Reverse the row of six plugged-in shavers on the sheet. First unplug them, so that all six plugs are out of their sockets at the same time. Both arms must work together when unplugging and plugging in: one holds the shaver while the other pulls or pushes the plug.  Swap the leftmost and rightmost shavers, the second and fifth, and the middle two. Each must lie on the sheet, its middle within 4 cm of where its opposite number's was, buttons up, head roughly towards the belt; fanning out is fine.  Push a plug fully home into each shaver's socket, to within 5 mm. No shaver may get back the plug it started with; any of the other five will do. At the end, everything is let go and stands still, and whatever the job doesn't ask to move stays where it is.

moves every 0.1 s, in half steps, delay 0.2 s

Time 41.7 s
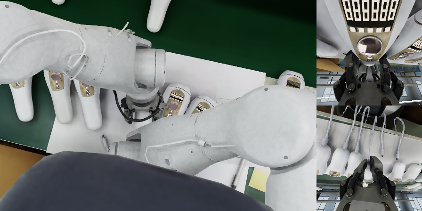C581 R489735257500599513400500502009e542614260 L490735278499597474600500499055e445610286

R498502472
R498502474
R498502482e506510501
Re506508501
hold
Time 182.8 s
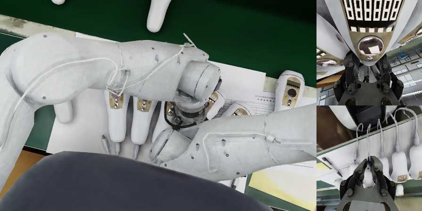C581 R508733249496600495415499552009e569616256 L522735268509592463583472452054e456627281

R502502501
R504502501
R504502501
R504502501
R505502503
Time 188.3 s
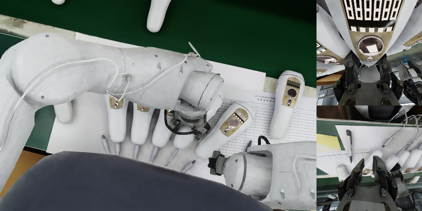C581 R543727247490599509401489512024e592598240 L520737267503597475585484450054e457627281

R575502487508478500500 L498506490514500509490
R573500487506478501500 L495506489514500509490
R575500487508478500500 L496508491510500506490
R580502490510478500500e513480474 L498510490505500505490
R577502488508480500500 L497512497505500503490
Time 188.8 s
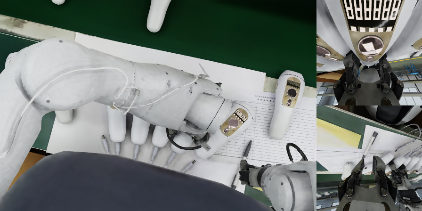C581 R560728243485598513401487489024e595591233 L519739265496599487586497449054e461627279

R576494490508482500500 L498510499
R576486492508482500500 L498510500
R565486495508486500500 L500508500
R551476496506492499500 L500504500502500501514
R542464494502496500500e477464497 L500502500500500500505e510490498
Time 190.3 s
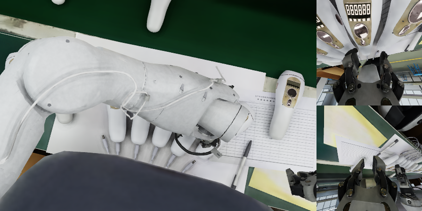C581 R583722239481597518406487469024e593581229 L527729263493599490581500442059e467619276

L530502497500508500500
L524504498500508500500
Re486504518 L520504497500508500500
Re484502520 L516504496e506516492
L514504497500504500500e503520495
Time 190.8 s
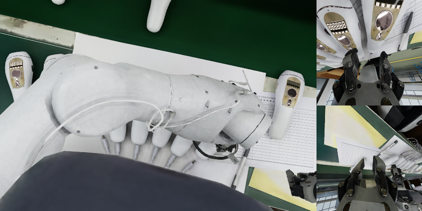C581 R583722239481596518406487470024e592582231 L534729262492599491577500436059e474620271

L514502491498504499500
L515502494
L515502494498504499500
L509502496
Re489502513 L503502497
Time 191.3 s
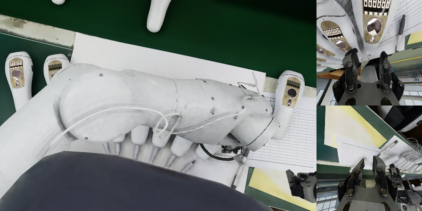C581 R583722239481597517406487469024e590582232 L537729262493599491575500434059e476623269

Re491502512 Le498510500
Le496510501
L501502496
hold
hold
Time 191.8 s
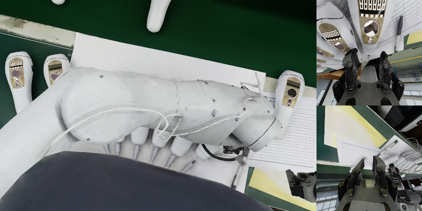C581 R583722239481597517406487469024e589582234 L538729261493599490575499434059e476624269

hold
hold
hold
hold
hold
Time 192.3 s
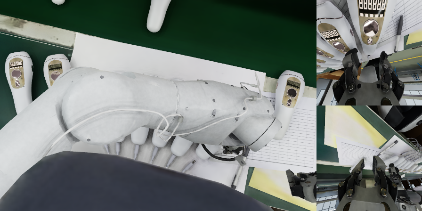C581 R583722239481597517406487469024e589582234 L538729261493599491575499433059e476625268

hold
L500512498
L500524498
L497536497
L498540499
L499538496
L500534492
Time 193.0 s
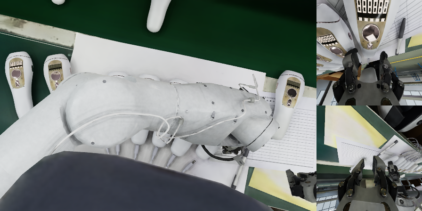C581 R583722239481597517406487469024e588582234 L537735262493599492574500433059e476629267

Re490504511 L502526491
Re489504513 L501522494
L501512494500500498481
L501504494500500498481
L500500498500500500487
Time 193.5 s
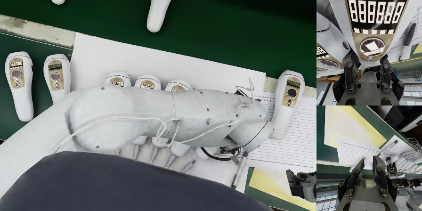C581 R583722239481597517406487469024e587582235 L538741261493599491574499433054e476636265

L500500498500500500487
L500500498500500500487
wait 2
L500480498
L500458500
L501436504
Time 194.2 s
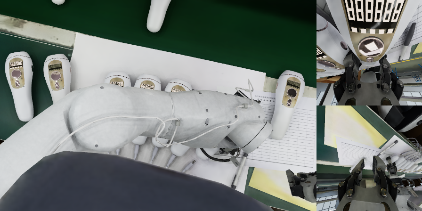C581 R583722239481597517406487469024e587582235 L537739260493599491574499433054e475634267

L499426506
L501444504
R472502504 L480456511500492498490e461484534
R443504509500498498500 L456458514496484499490e436488550
R420506509e470504528 L442470518493480496490
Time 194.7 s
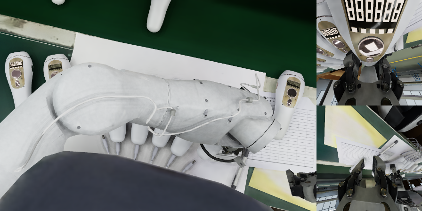C581 R582722240482597518405488470024e586583237 L535726261493599491576499435054e469628273

R420506509e468506528 L440484516495480495490
R422506508498498499500 L436494517495480497490
R446504505 L461496507497488497490
R443504503 L459496508497486497490
R436506507500498498500 L447496510495482497490e440482522
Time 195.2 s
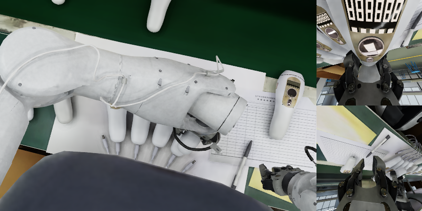C581 R564724242484597517405490469024e580584242 L521722265499599486586494449054e449627283

R420506509 L432498524496480499490
R443504503 L453498517498488499490
R446504505498498499500 L454496513498486499490
R436504507 L445494513497482497490e437480511
R416504509498496500500 L432496524497480497490
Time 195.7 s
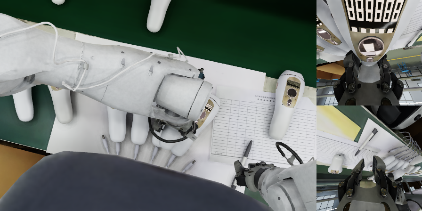C581 R550725245486598517405492469024e575587246 L507722268503598482593490463054e435625287

R443504503 L454498515498486499490
R446504505 L456498512498486499490
R439504510498500499500 L447496512495482495490e440478498
R423504512498498499500 L435498519495478495490e429470496
R445504509 L453498517500488500490
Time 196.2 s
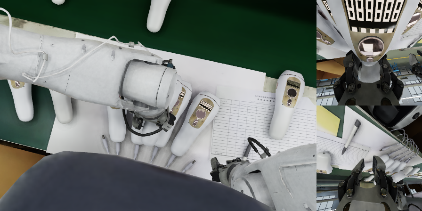C581 R535726247488598515405493469024e570591250 L494721272509597479597487479054e419623287

R444504505 L454498515498486499490
R436506509500498498500 L444496515497482497490
R421504512500496498500 L431498522497478497490e437468484
R444502507 L455498510496486499490e470462493
R444504507 L451496518500486500490
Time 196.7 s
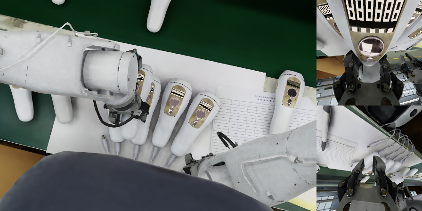C581 R521727249489598515405495468024e563595254 L481721275514596478598484493054e406619284

R438506508498500499500 L445496519497482497490
R423504512 L431498520495478497490
R447502508500498500500 L456498514498486499490e465476483
R446504506500498498500 L458500514498488499490e472476484
R436506509 L450500516498486499490
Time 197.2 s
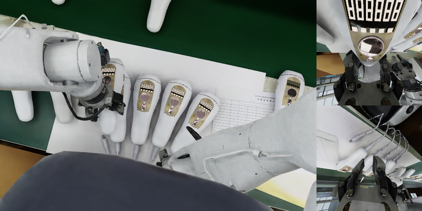C581 R506729252491599514406496468024e553601258 L468720279519595477598482508054e392613279

R421504512498498500500e465534510 L437502519498480499490
R448502506e485528506 L460500513500486498490
R444502507498500500500 L476514510500492498490
R436506509499498496500 L483526506500494498490
R421504512 L475536506498492500490
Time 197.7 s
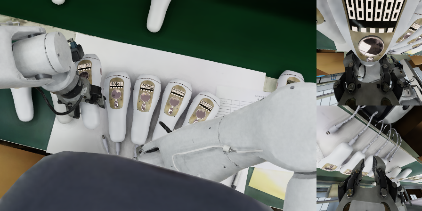C581 R492730254493599513406497467024e545606259 L458722282523595478596481519054e386612275

R448502506e474524502 L482526504e502502501
R448502506e475526500 L492528502
R436506509498500499500 L499534502
R429504511 L499536502
R448502508 L496528499
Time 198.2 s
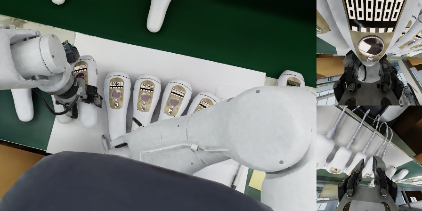C581 R478731256494599512406499466024e537611259 L456728283524595479596481522054e387614276

R462508505500500498500 L498520500
R466512504e479530497 L498518500
R468514503e485532497 L499516502
R474512502 L499512502
R480508501 L500510500
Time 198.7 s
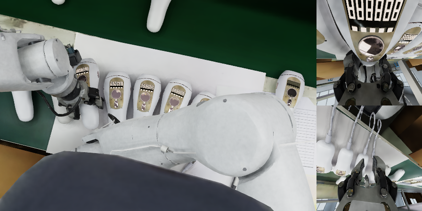C581 R467734258495599512406499466024e528616258 L455734283524595478596481522054e389617277

R488504501 L500506500
R496506501500500498500
R500512500
R500514500e506524501
R498514500e509526502
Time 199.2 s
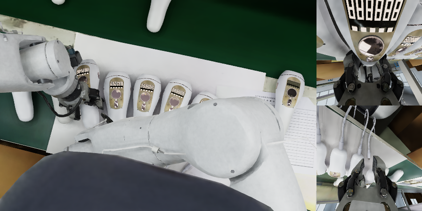C581 R465736258496599512406500466024e526620257 L455735283524595478596481522054e389617277

R498512499
R500506502
R502502501
hold
hold
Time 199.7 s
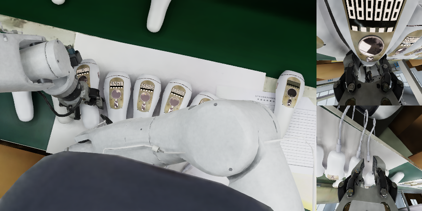C581 R464738258495599512406500466024e527624257 L455735283524595478596481522054e389617277

R500508502507500503500
R500516502514500505500
R505522495511500504500
R504524493509502502500
R505522497
R503518495
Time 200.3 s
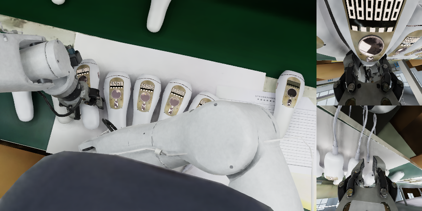C581 R464742259492597521406500466024e528627257 L455735283524595478596481522054e389617277

R502508501500500500476
R500502502500500500476
R500500500500500500487
R500500500500500500492
R500500500500500500492
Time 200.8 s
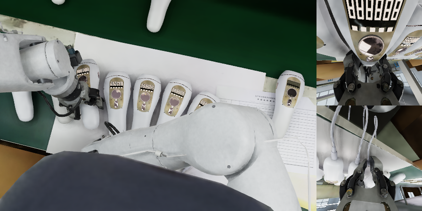C581 R464743259493597521406500467009e528629257 L455735283524595478596481522054e389617277

R500500500500500500492
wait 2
R498488499
R496476499498502500492
R484464500491512498492
R477458499489520496492
R467460501489518498492
R469466499489516498492
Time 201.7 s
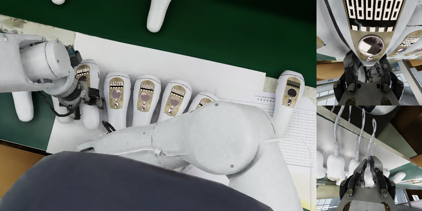C581 R462738258496599517403500474009e527627257 L455735283524595478596481522054e389617277

R482480502496510499492
R490492500e491490498
Re494490499
hold
hold
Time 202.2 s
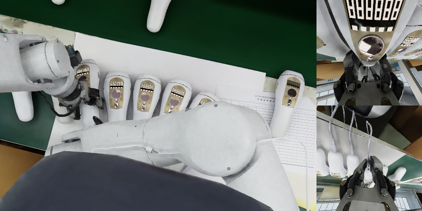C581 R458733257498599512402500481009e525626257 L455735283524595478596481522054e389617277

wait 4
R499494506500502500492
R497490513500504502492
R497492515
R499496515
R500498510
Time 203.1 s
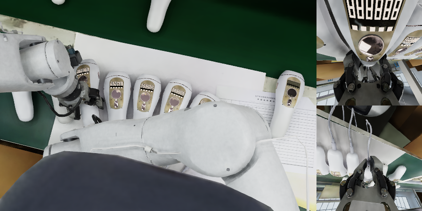C581 R458732259497599513402500482009e525625257 L455735283524595478596481522054e389617277

R501498506
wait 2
R500502502
R499502504
R499502506
R499504506
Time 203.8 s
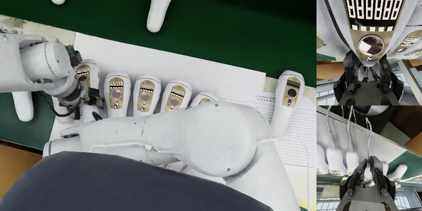C581 R458732260497599513401499483009e525625257 L455735283524595478596481522054e389617277

R499504504
R499502502
hold
R500502502
R499502502
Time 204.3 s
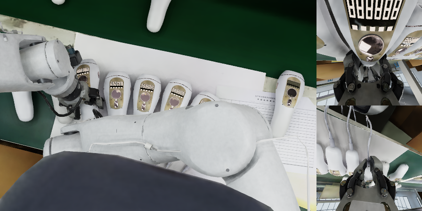C581 R458732261497599513401500483009e525625257 L455735283524595479596481522054e389617277

hold
R497500505
R497500507
R499500504
R499500504
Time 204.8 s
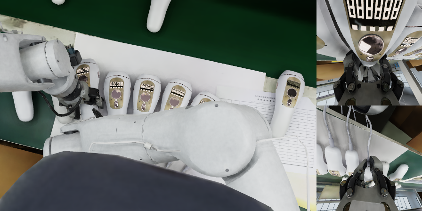C581 R458733262497599512402499483009e525625257 L455735283524595479596481522054e389617277

hold
hold
hold
R499500504
R499500506
R498498509
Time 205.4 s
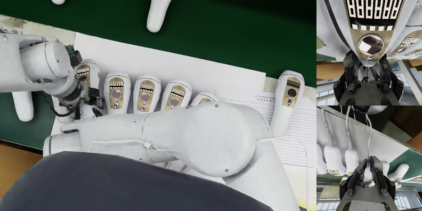C581 R458733262497599513401500483009e525625257 L455735283524595479596481522054e389617277

R498498511
R497498513
R497500515
R497500513
R499500506
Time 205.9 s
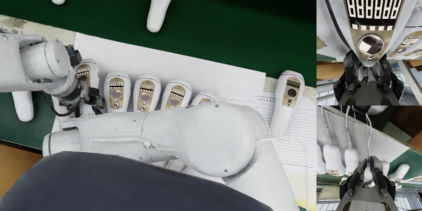C581 R457733264497599512402499483009e525625257 L455735283524595479596481522054e389617277

R499498504
R499498504
R499498504
R499500504
R499500504
R501500504
R501498504
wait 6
R500500500
R500500500500500498516
R500500500500500498516
R500502498500500500513
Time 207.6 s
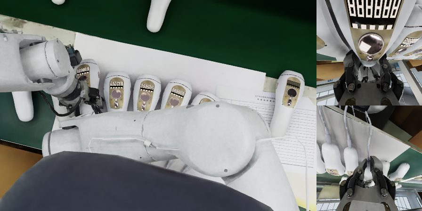C581 R457732265498599513402500483016e525626257 L455735283524595479596481522054e389617277

R502504489
R502504489
R502502489 L499500504
R500502492 L499500504
R499500496
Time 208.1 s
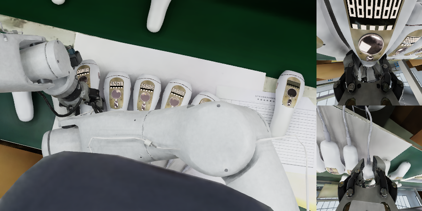C581 R457732265498599514402500483024e525626257 L455735283524595478596481522054e389617277

hold
R502484500
R504468501500502500500
R527462502500510502500
R549464501500518502500
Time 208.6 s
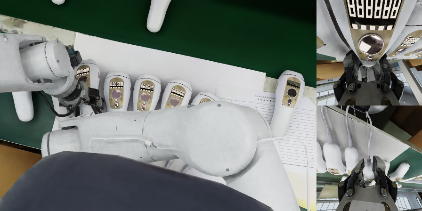C581 R458730264498599512401500483024e528624257 L455735283524595478596481522054e390617277

R567480495500522502500e554466512 L499504496503500505490
R568494490501522504500e552470510 L501508494507498511490
R572500491500522502500 L505508486505498511490
R574502491500522502500 L507508484508500515490
R573502489501524504500e550474503 L504512483510498518490
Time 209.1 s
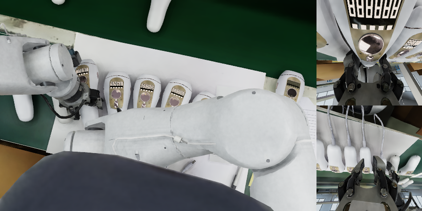C581 R474726261497599513400496505024e540617260 L455737282516597483597488523054e391619278

R573502487500524502500e545470500 L508512480510498518490
R576502492500522500500 L506512482505500513490
R576502490500524502500 L507510486504502507490e533496517
R575502489500524502500 L502512491504500507490e535490518
R573502487499522502500 L500508498503502505490
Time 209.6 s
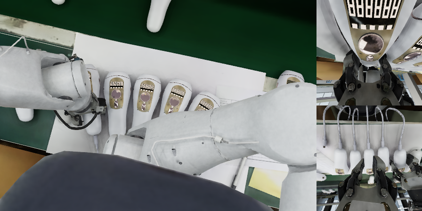C581 R490727259497599513403494524024e552613259 L456740279505599490597497524054e395621280

R575502489499524502500 L500508500
R573502489500524502500 L499508502
R573502487501524504500 L498506500500500500514e519488510
R575502487499524504500 L500502498500500500505e523482511
R573502489499524502500
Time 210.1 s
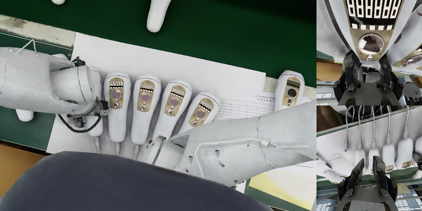C581 R510727255496599513412490546024e570612255 L456741279504600491597499524059e400620283

R571502489500524502500
R573502489500524502500
R573502489500524502500
R573494489500522502500e574494450 L500486498e512476506
R573486487500522502500e576488439 L500470498e507464504
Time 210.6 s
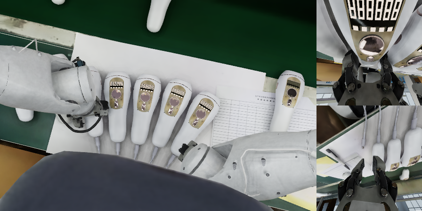C581 R528728252496599514424488564024e586610247 L456741278503600491597499524059e402616283

R557486491500518502500 L499470504
R542476494500510502500 L497454505
R536464496 L495434503
R522474499 L479438509
R509490502 L462452511e471444482
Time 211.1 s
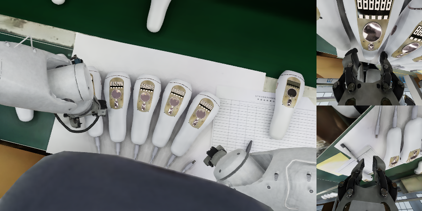C581 R539723249496599513431488571024e597607238 L455731278503600491597500523059e400610283

L438474515e471452480
L429490521500500502500
L432498516
L434500517
L430500518498500500500
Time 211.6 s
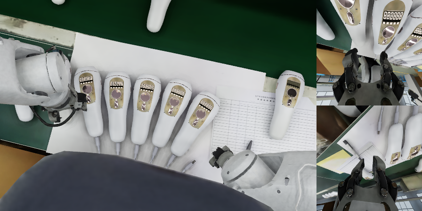C581 R540722249496599514431488571024e599605235 L442725281502599490597500523059e391600277

L428502519
L428500519
L428500519
L430500518
L438504517
